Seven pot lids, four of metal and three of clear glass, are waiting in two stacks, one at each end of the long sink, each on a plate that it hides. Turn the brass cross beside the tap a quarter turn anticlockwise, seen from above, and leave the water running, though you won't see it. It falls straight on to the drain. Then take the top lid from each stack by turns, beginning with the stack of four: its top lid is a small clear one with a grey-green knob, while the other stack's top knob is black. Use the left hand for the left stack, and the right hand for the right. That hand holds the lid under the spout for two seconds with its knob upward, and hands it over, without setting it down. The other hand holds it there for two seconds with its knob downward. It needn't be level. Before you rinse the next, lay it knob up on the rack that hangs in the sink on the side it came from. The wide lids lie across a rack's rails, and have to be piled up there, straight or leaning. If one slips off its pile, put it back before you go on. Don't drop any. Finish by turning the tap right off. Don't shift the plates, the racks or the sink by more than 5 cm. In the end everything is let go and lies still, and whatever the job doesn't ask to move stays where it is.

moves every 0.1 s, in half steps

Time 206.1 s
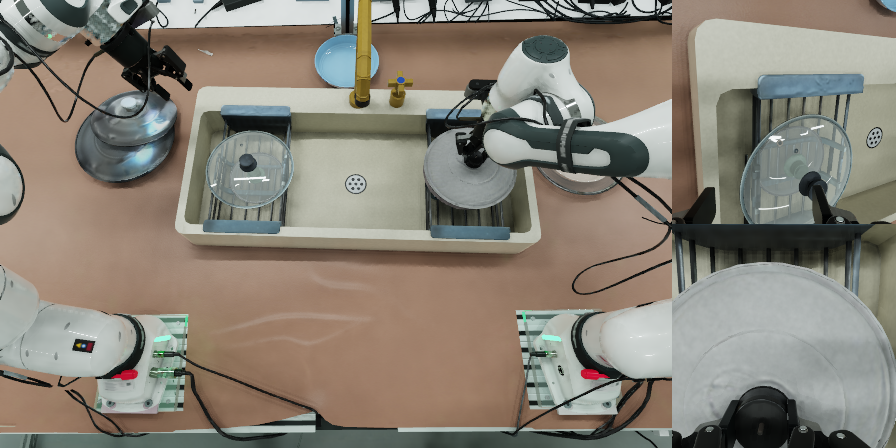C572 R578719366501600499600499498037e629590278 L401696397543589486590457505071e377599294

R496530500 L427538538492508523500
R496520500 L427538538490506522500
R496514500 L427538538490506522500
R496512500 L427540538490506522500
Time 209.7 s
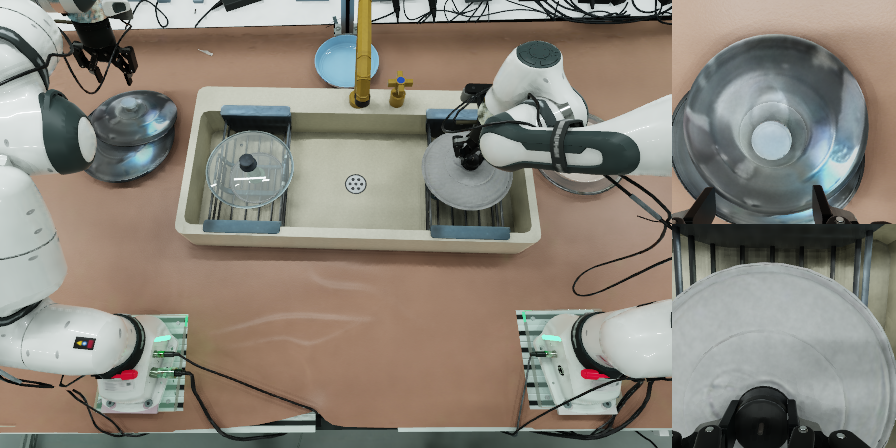C572 R577722367501600498600499500037e628591281 L348717420488596473599512498071e376625324

L505498498
L505498498
L505498498
L505498498
L504498497
L504498497
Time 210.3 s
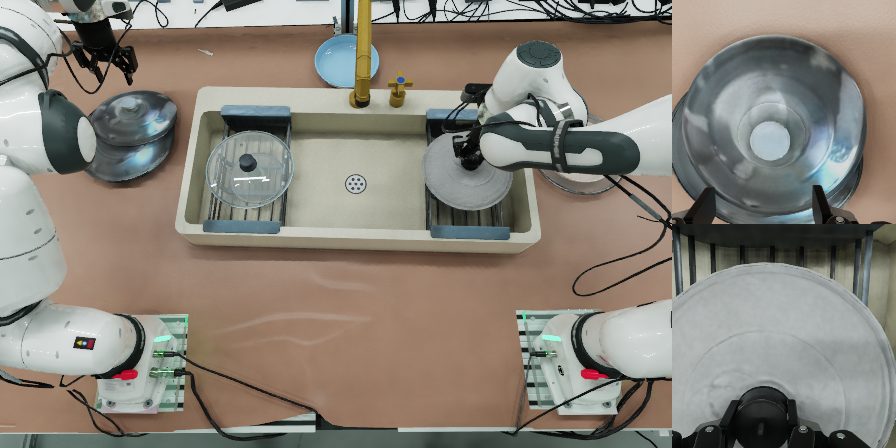C572 R577722367501600498600499500037e628591281 L348717420489596474599511498071e376625324

L504498497
L504498497
hold
hold
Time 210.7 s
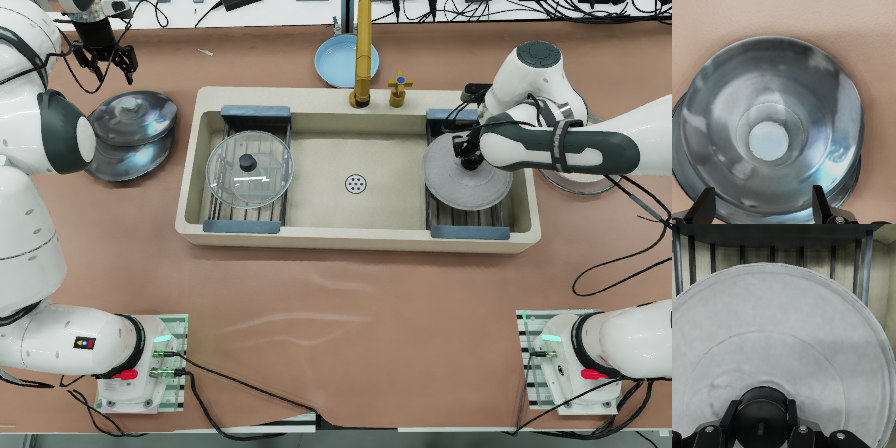C572 R577722367501600498600499500037e628591281 L348717420489596474599511499071e376625324

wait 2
L500502496
L499502497
R501500498498502499531 L497526496
R501500498498502499531 L494548495
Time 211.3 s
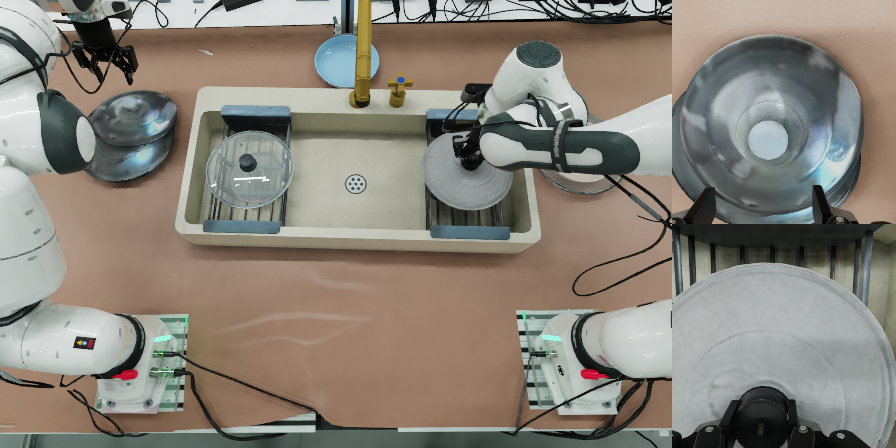C572 R577722367501600498600499499041e628591281 L348717420489596473599511499071e376625324

R501500498498502499531 L492570494499500497500
R500498500500502500522 L489584499
R496460498502500501509 L488592503
R496428494 L488594507
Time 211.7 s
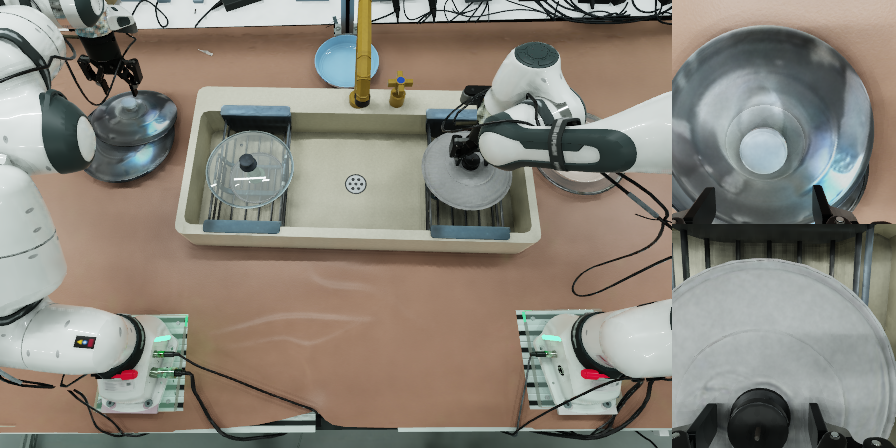C572 R578723367501600496600499499067e628591282 L347727417491596472600509499071e375627325

R497400488 L487594509503500499500
R499382479 L489592510
R500402478 L489566510
R499408475 L490542511
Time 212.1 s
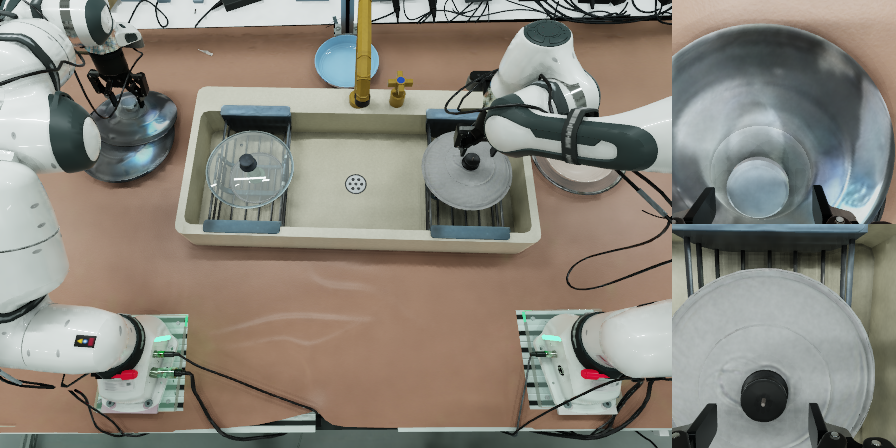C572 R578711367502600497600498499067e629590276 L346739417492596472600508500071e375630327

R498418472 L494520513
R495424473 L495508515
R493438477 L495506515
R492444479 L497506512
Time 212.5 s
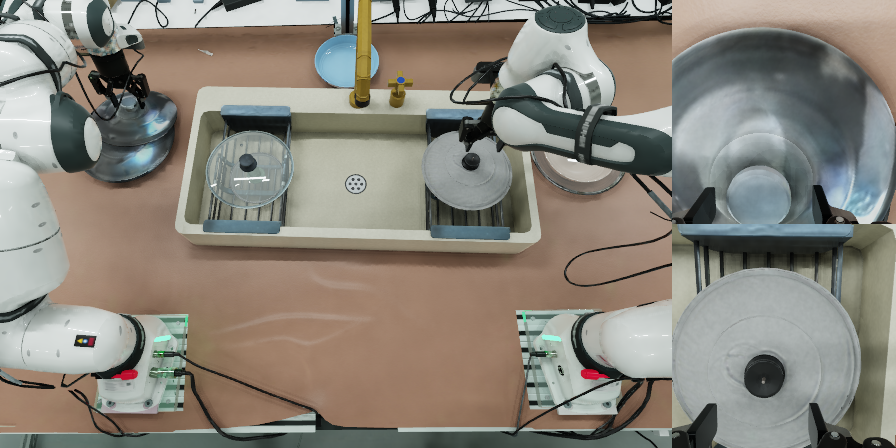C572 R578703365502600497600498498067e630589271 L346740418492596473600508499071e375631328

R492450479 L496506509
R492452479 L497506505
R492452479 L497506505
R492454479 L498504504
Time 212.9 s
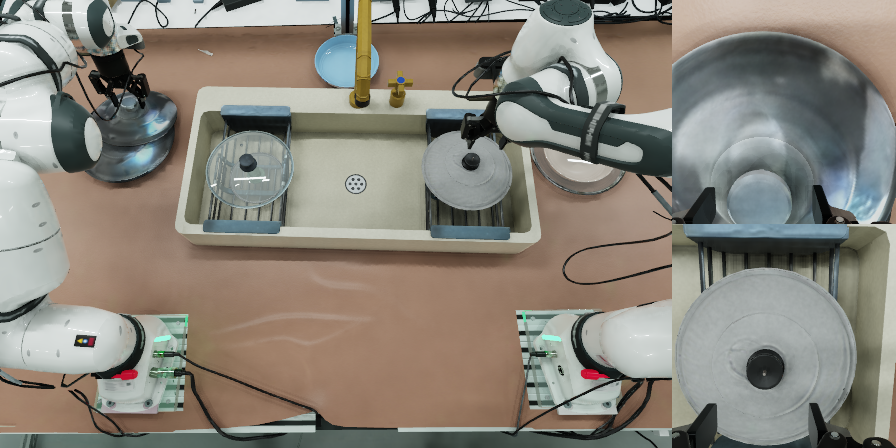C572 R578699365502600497600498498067e631588269 L346740418492596473600508499071e375631328

R492456479 L498502504
R494456480 L498500504
R494456480 L498498504
R493462481 L498498504
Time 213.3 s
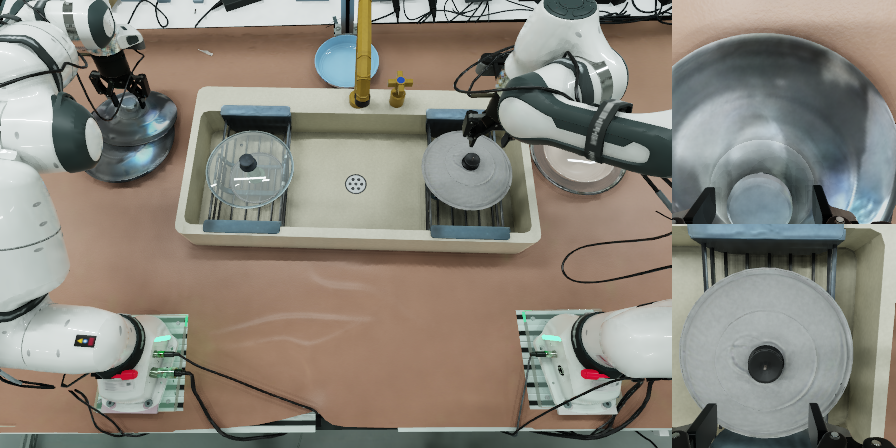C572 R578696364503600497600497498067e631588267 L346740418492596473600509499071e375631328

R493468481
R493474481
R493478481
R493478481
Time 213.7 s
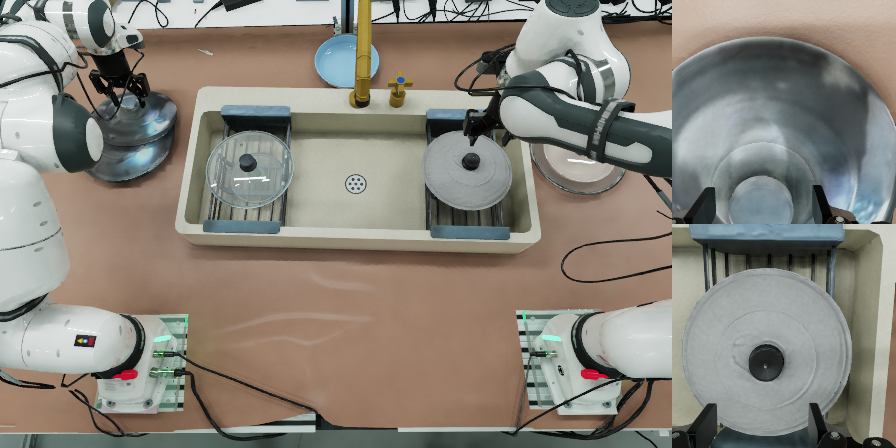C572 R578696364502600497600498498067e631588266 L346740419491596474600509499071e374632328

R493478481
R496480485
R502486487
R504494491
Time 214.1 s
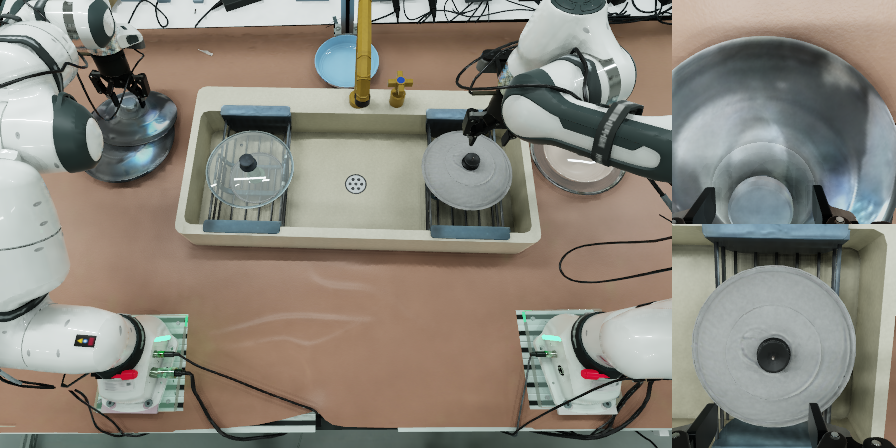C572 R576692363501600498600499499067e632588264 L346741419491596474600509499071e374632328

R507502494
R505508498
R502508501
R498506504
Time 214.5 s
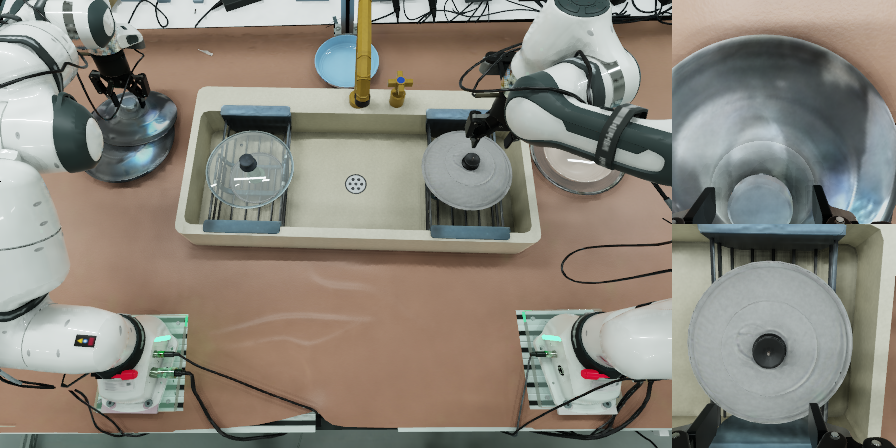C572 R578693361501600497600499499067e633588263 L346740419492596473600509499071e374632328

R496502505
R495502506
R495502506
R495500506
R496502505
R497502505
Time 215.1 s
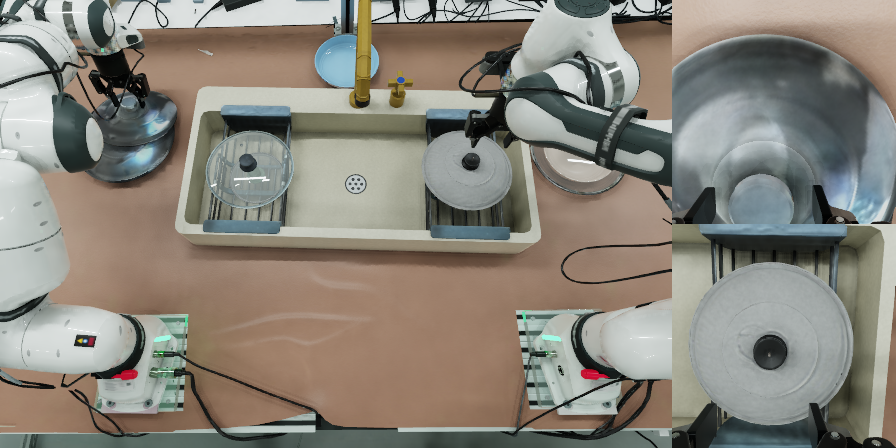C572 R577693362501600498600499499067e633588263 L346740419492596473600509499071e374632328

R498502504
hold
hold
hold
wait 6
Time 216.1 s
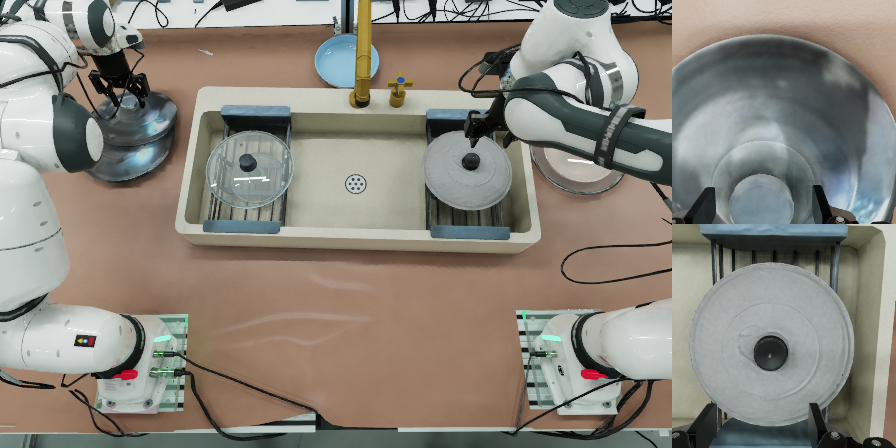C572 R577693362501600498600499499067e633588263 L346740419492596473600509499071e374632328

hold
hold
L500500500500500500460
L500500500500500500460
L500500500500500500460
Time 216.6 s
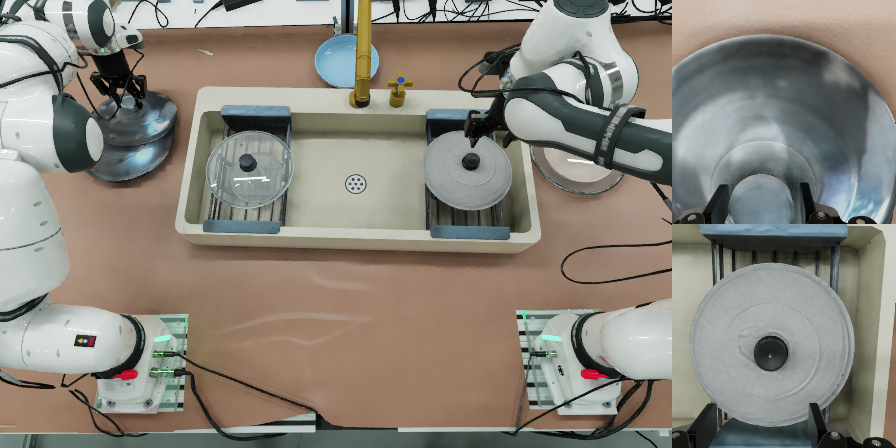C572 R577693362501600498600499499067e633588263 L346740419492596473600509499047e374632328

L500500500500500500460
L500500500500500500461
L500500500500500500468
L500500500500500500468
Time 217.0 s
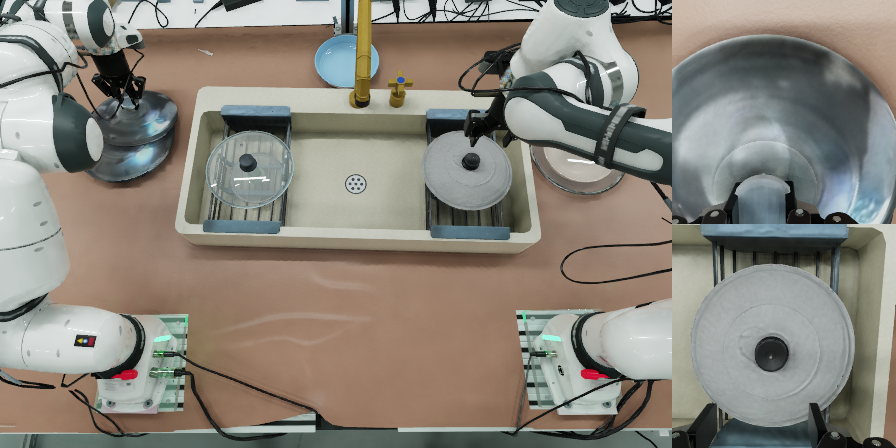C572 R577693362500600498600500499067e633588263 L346740419492596473600508499032e374631328

L500500500500500500468
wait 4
L501482498505502498490
L499462497508502497490
L500434496513502495490
L498408490518500495490
L499390484523500493490
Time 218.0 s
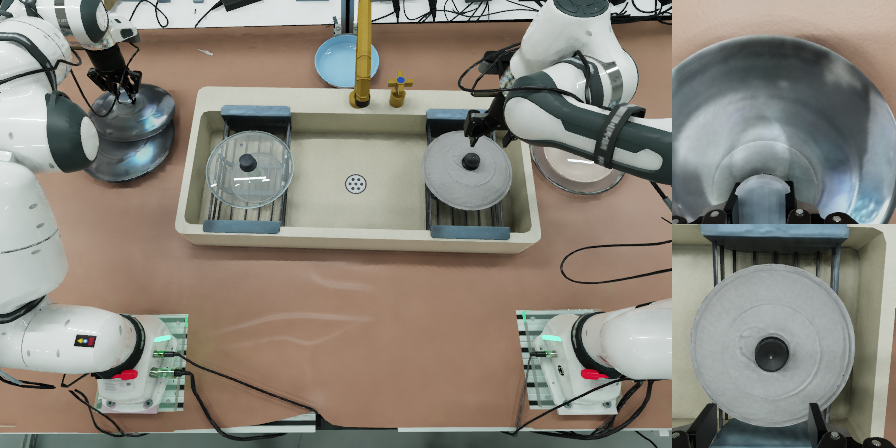C572 R577693362500600498600500499067e632588263 L345734421493597478600507499032e374628326

L502382477524500491490
L506382469524500491490
L510388465524500491490
L521396461522500491490
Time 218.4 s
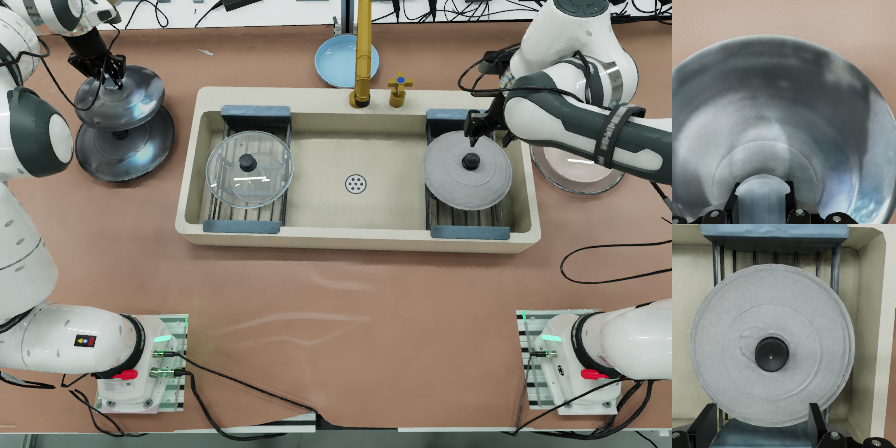C572 R577693362500600498600500499067e632588263 L344718420496599488600504499032e374616317

L530402459522500491490
L546412453519502492490
L562420449517502492490
L578436442512502493490
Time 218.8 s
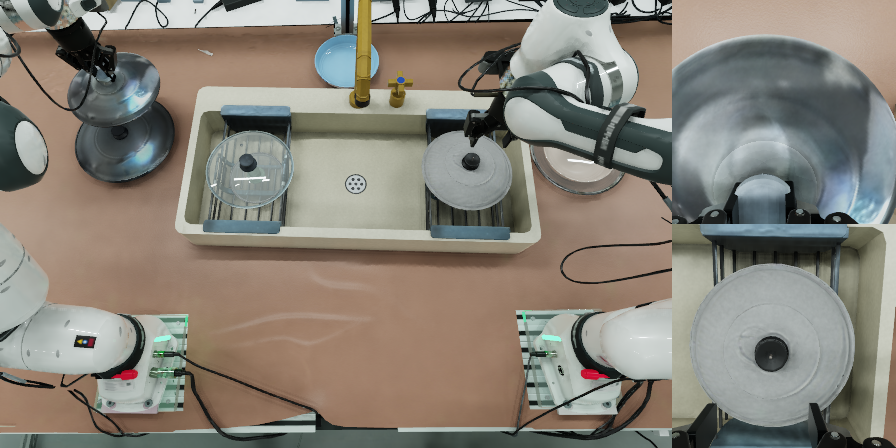C572 R577693362501600498600499499067e632588263 L349706416500600496600500499032e374607307

L590448441511500492490
L595460439508498493490
L597466440507498494490
L597468440507496494490
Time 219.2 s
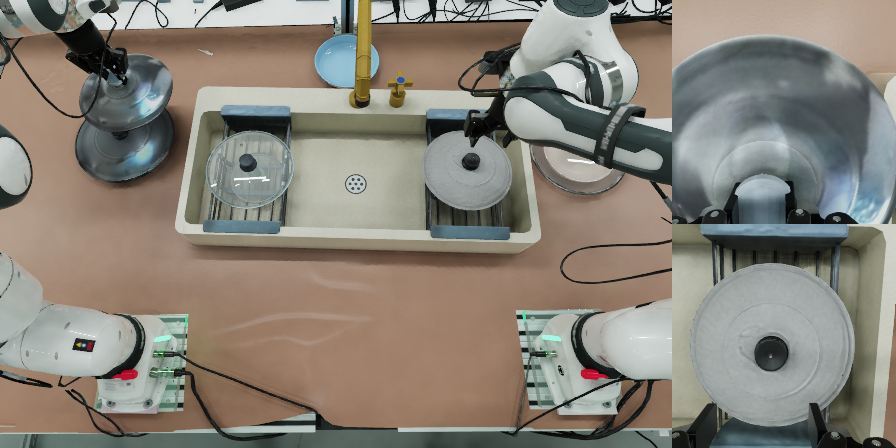C572 R577693362501600498600499499067e632588263 L361701409503600497600497497032e376601298

L594468441507496494490
L592466442507496494490
L592466442507496494490
L592466442507496494490
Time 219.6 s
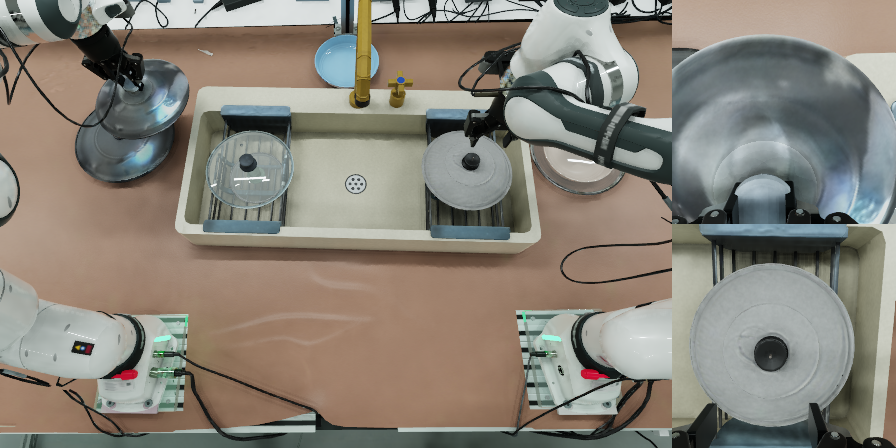C572 R577693362501600498600499499067e632588263 L374698402506600497600494497032e377597291

L592466442507496494490
R484492501501500512475 L593466440507496494490
R468484503501500525475 L592464442507494494490
R455476505503500537476 L590464441507494494490
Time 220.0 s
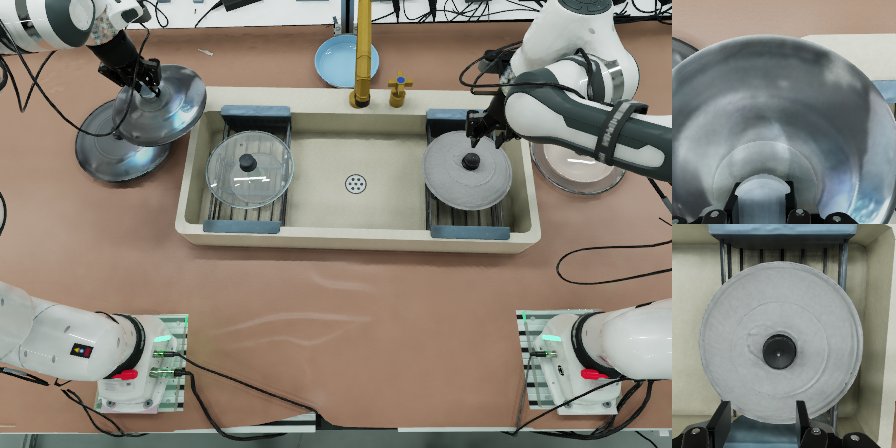C572 R574692362495600497600505498046e633588263 L386695396509599496600491497032e378594284

R452472508504500544493 L590466441507494494490
R453468506505500545500 L590466441507496494490
R453466502507498545500 L590466441506496496490
R453466497507498545500 L587466442506496496490
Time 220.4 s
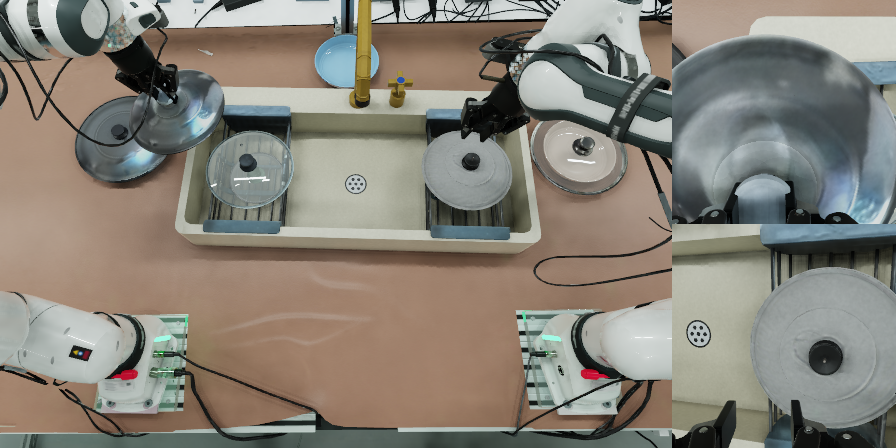C572 R567688365473596496596527497043e634588264 L399692389512599496599488497032e378592277

R452468493510498545500 L587466442506494496490
R456470490510500545500 L587466442507494494490
R458472491510500545500 L585466441507494494490
R460472490508502544500 L585466441507496494490
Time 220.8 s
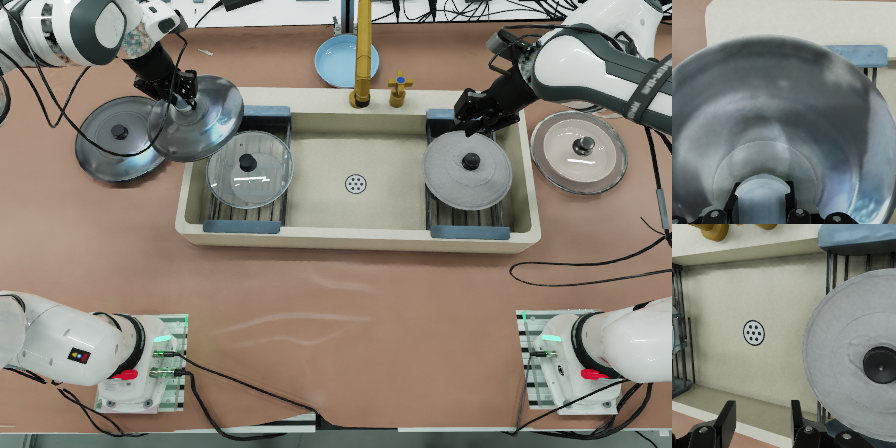C572 R558683366452588496588548498043e635588263 L412689383515599496599485497032e379591272

R461472493508502544500 L584466440507496494490
R461472493509502542500 L585468443507494494490
R461472493509502542500 L585468443507494494490
R461474493509504542500 L587472448507494494490
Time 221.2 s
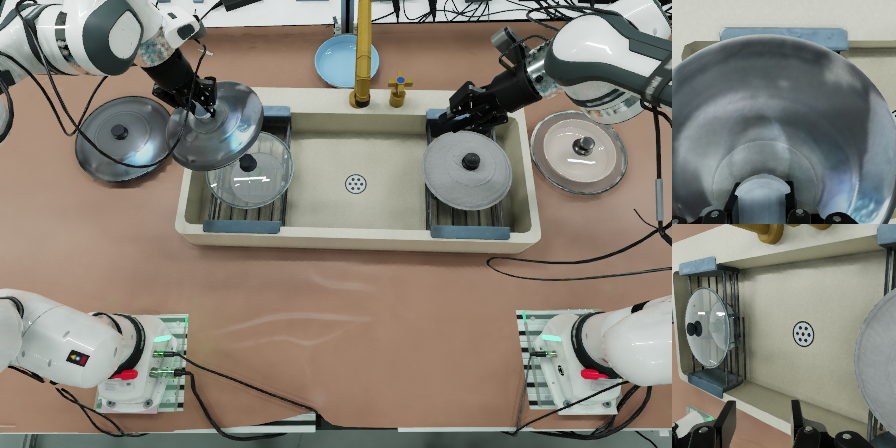C572 R551678366434575497575566498043e637588264 L425686376518598496598482497032e379590268

R462476495507504541500 L589474451507494494490
R462478495507504541500 L590480459508494493490
R463482498507504541500 L592484464508494493490
R461484497505502542500 L591488470507494490490
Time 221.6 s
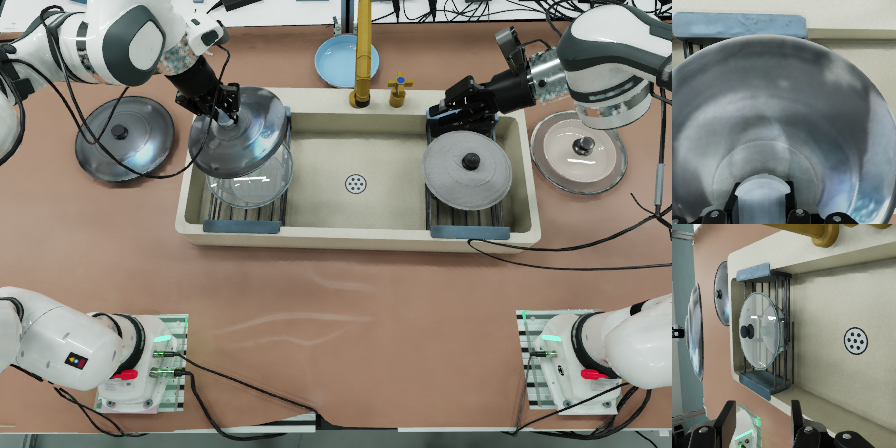C572 R544673366419558500558581499043e637588264 L439684371522597496597478497032e380590266

R461486497503502541500 L593492476507494490490
R461488499503502541500 L594496483506494487490
R460490501503502541500 L596502490506494487490
R474500499502502528500 L597508495504494486490
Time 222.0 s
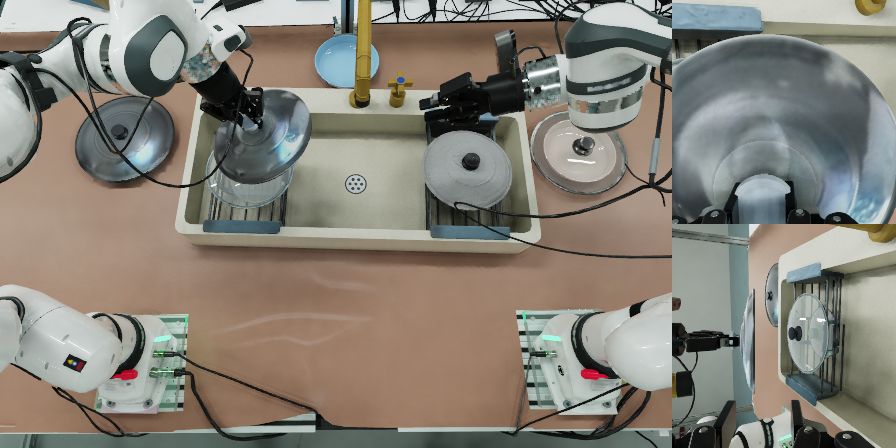C572 R537668367408539501539592500043e637588267 L452683368529596497596471497032e381590266

R487508498502502514500 L598510498503494488490
R499512497 L601510501503494488490
R502508496 L605508503503494488490
R502508496 L608502507504494486490
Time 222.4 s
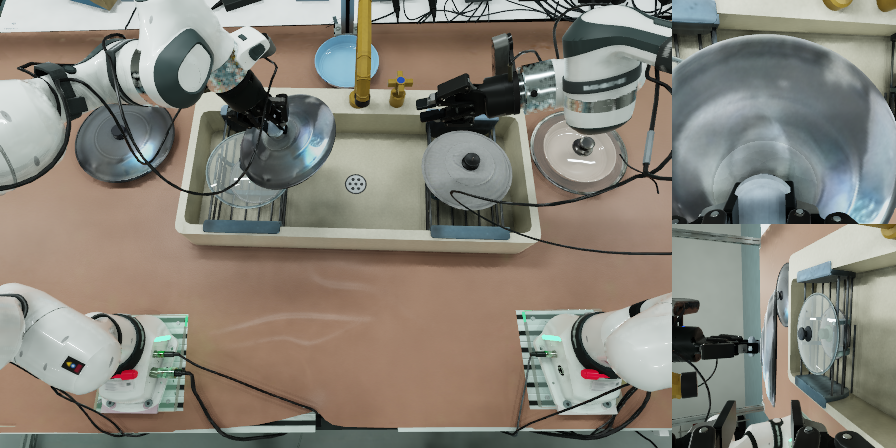C572 R536669367407536500536593500043e636588269 L466687366535594497594465497032e385591269

R504508497 L609500507502494486490
R504510495 L608500509502494486490
R504510495 L608500509502494486490
R504510495 L604498509502494487490
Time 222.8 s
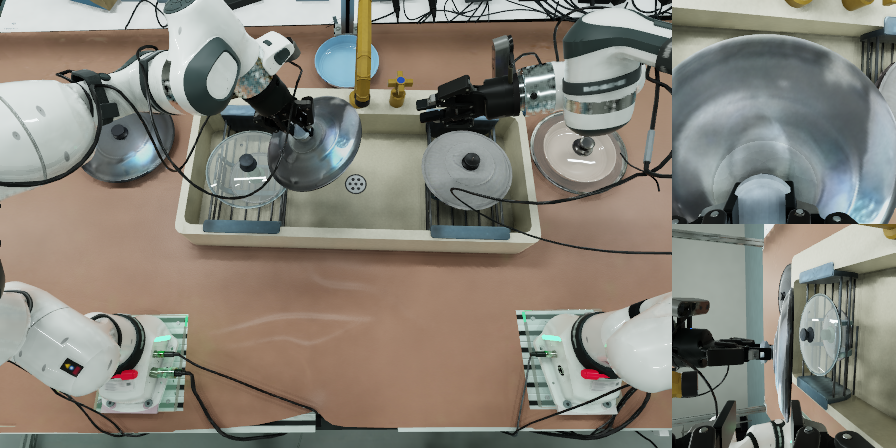C572 R536669367406535501535594500043e636588269 L480689366541591497591459497032e388592274

R504506497 L596496508503494488490
L582494508502494490490
L560490509503494493490
L550488506501494494490
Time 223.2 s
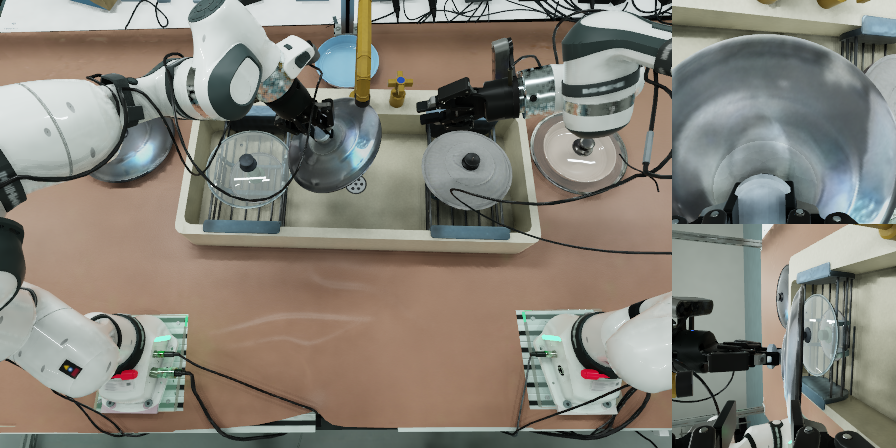C572 R536670366406535501535594500043e636588269 L489690367545589497589455497032e392594278

R500496500 L546486506503494495490
R500494500 L544486505503494493490
R501494498 L545488503503494493490
R501494498 L543488503503494495490
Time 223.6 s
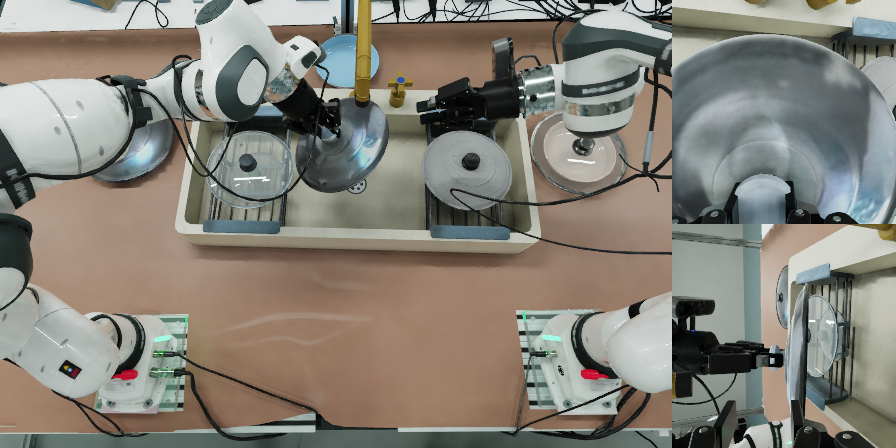C572 R536670367406535502535594500043e636588269 L493691367547588497588453498032e393595279

R501494498 L540488504503496495490
R501496498 L538486505503494495490
L538486505503494495490
L531486504503494495490
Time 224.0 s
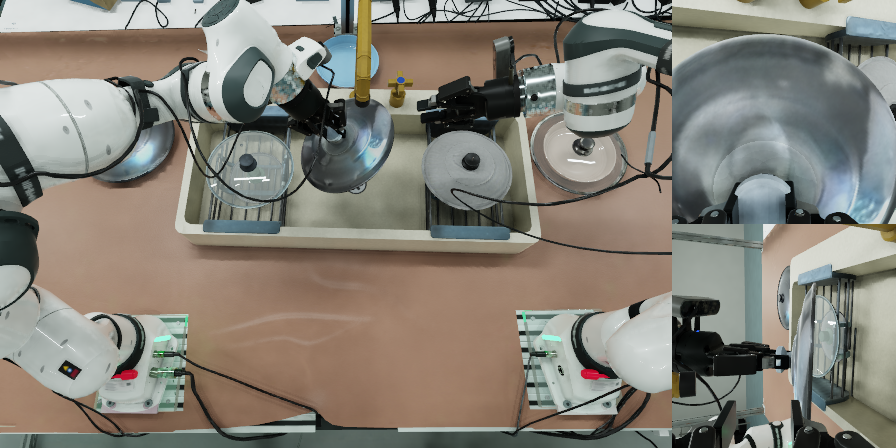C572 R536669367406535502535594501043e637588269 L496691367548588497588452498032e394595280

L528486502502494496490
L523484502502496496490
L521484503502496496490
L519484502502496496490
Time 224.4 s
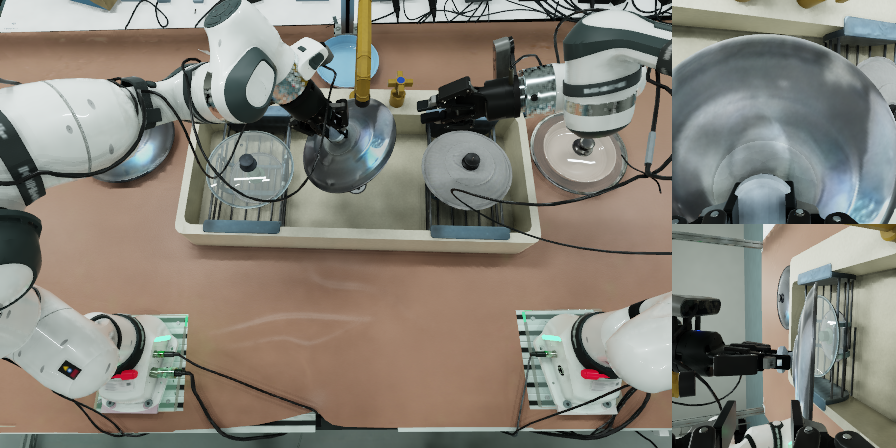C572 R536669366406535502535594500043e637588269 L497691367548587497587452498032e395595281

L519484502
L514486502
L510490502
L504496502
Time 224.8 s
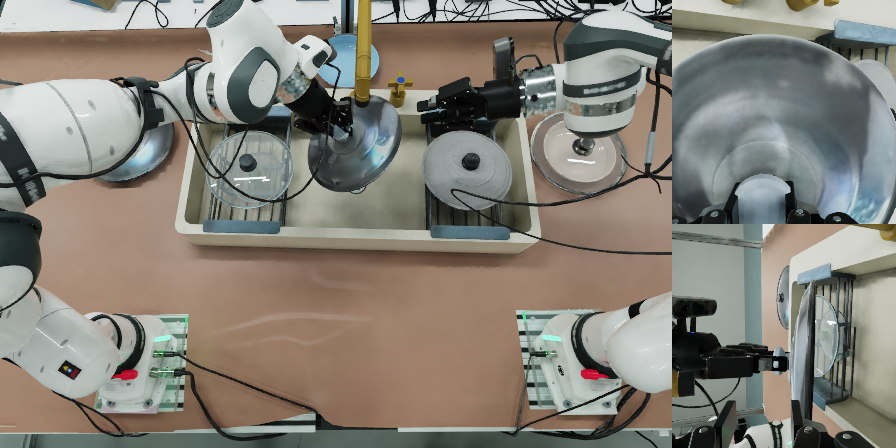C572 R536670366406535502535594500043e637588269 L500689367550587498587450499032e395595281

hold
L495502502
L495502502
L496502500
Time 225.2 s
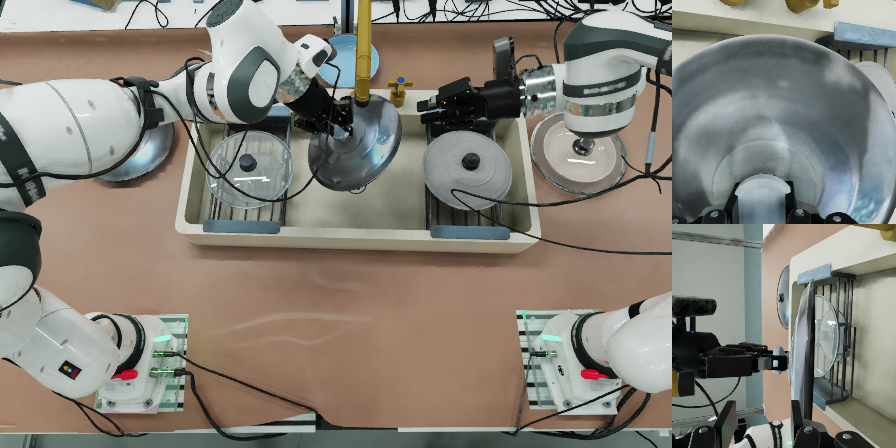C572 R536670366406535502535594500043e637588269 L500689367550587499587450499032e395595281

hold
hold
hold
L495504497500500487490
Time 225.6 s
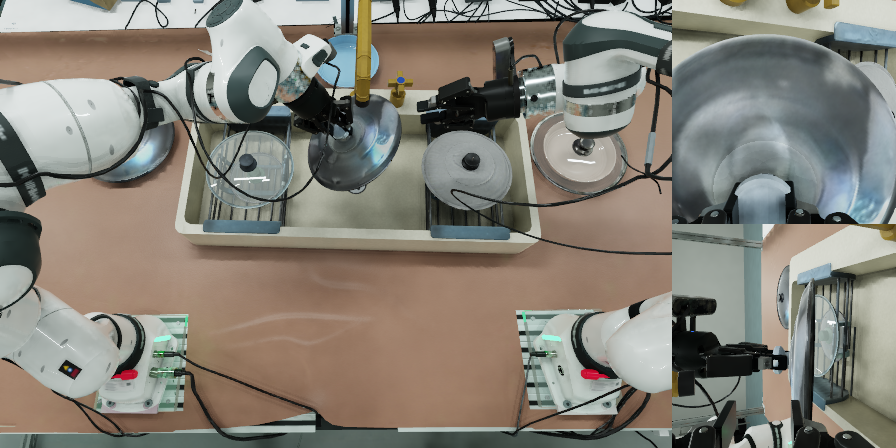C572 R536670366406535502535594500043e637588269 L500689367550586498586450500032e395595281

L492506498499500473490
R477508502 L485512499500502462490
R454516503 L472516498503502461490
R432524503 L469516494504502460490
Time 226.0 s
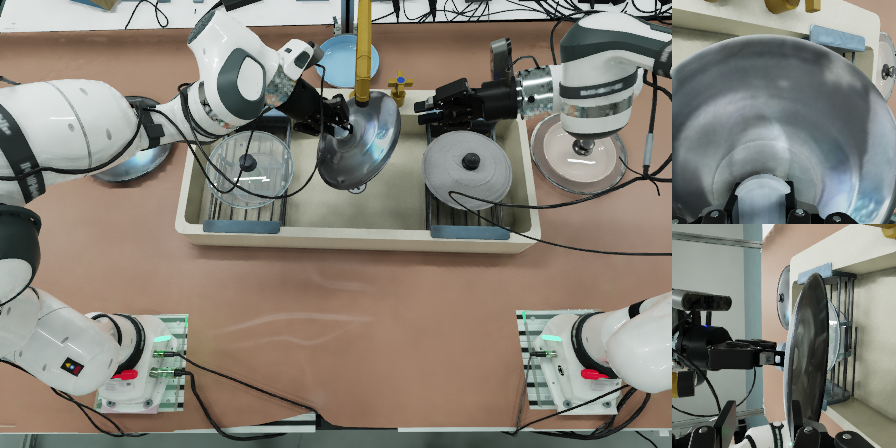C572 R534670366406535502535594500043e636588269 L500690369566575497575434502032e394595281

R418534505 L471510491504502460490
R416538513 L477502487504502473490
R419540521 L482496483502504486490
R427536528 L490490480503504495490
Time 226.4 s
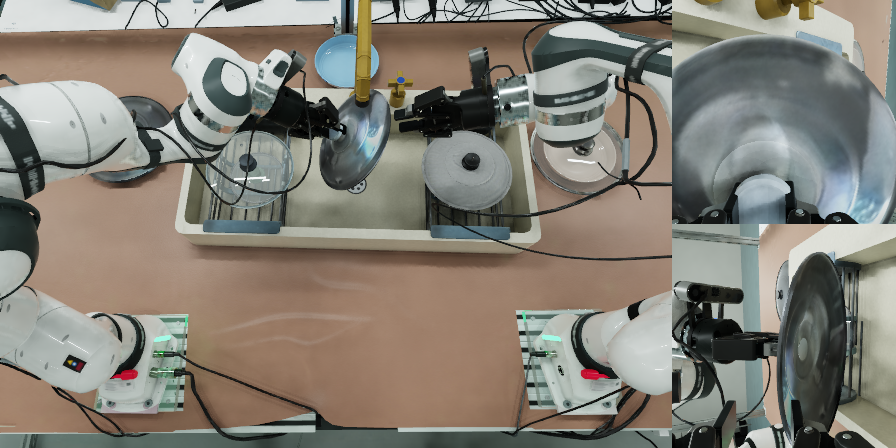C572 R524673363407536502536593498043e633589271 L497693370576565498565424502032e393595282

R435534529 L494484480503504495490
R453526529 L493486481502504496490
R466520526 L491486482
R476514526 L490488484
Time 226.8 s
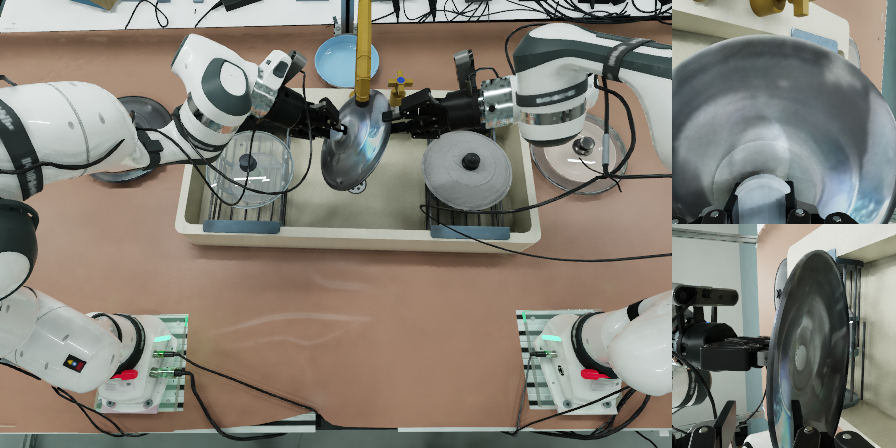C572 R520675364407536502536593497043e630589275 L498692369577564498564423501032e392595282

R480512524505498503500 L489492486
R483512523505498503500 L491496491
R483512521 L495500496
R484512519504498502460
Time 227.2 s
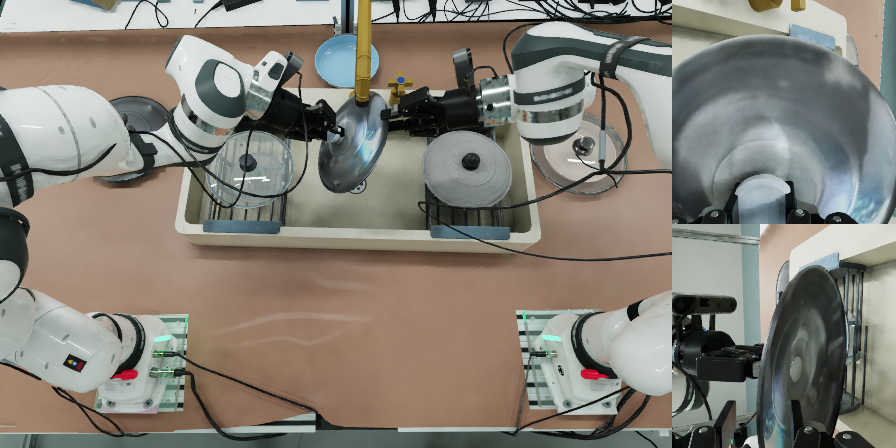C572 R519675365406535502535594499042e629590276 L496691367577564497564423500032e391594279

R487510514502498501460 L503502504
R492506507502498501460 L503502504
R496500503500498500476 L503502504
R503496499500500500492 L503502504
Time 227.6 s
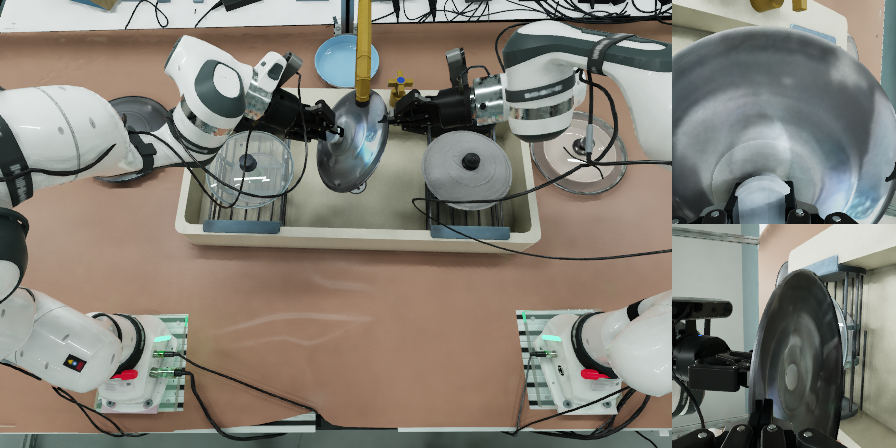C572 R517677367407536502536593500004e627590279 L496691367577564498564423500032e391594279

R504492497 L505500503
R504492495 L505500503
R504492495 L505500503
R504492495 L505500503
R504492495 L505500503
R504492495 L505500503
R504492495 L505500503
